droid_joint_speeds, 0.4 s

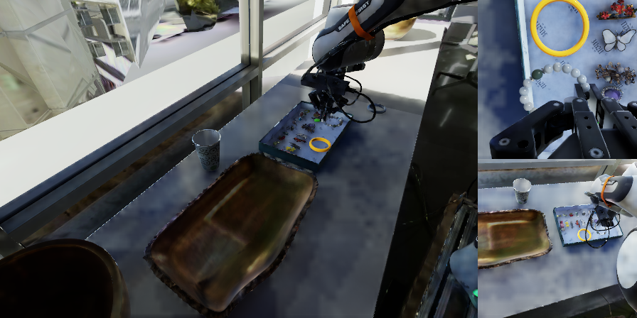R joints 7 17 -27 -121 10 136 58, 539 -188 79, -2 0 -100, 100 10 -2, 11. Camera 203 568 574, 54 -53 -66, -72 -69 -4

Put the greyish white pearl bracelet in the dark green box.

[0.16, -0.10, 0.06, -0.16, -0.08, 0.07, 0.26, 1.00]
